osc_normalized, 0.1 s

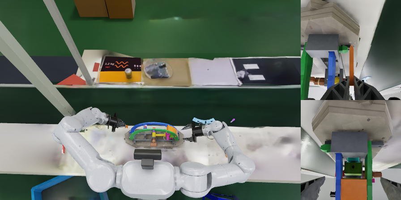R 349 -220 109, 0 87 -50, -100 -1 0, 65. L 400 193 126, -1 -77 -64, 100 0 -2, 4. Camera -124 -32 1317, 53 4 -85, 3 -100 -2

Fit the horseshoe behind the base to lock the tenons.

[0.000, 0.000, 0.000, 0.000, 0.000, 0.000, -0.59, -0.015, -0.034, 0.005, -0.043, 0.040, 0.005, 1.00]
